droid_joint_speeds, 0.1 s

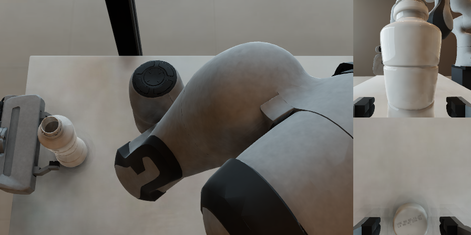R joints 31 40 2 -126 -4 165 -8, 436 50 22, 0 0 -100, 100 0 0, 62. L joints 16 54 12 -117 -68 77 -141, 406 256 67, 0 -100 0, -100 0 0, 77. Camera 143 14 915, 35 0 -94, 0 -100 0

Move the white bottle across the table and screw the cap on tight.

[0.00, 0.04, 0.00, 0.02, 0.00, 0.02, 0.00, 0.21, -0.04, -0.03, -0.02, -0.04, -0.04, 0.03, 0.01, 0.00]
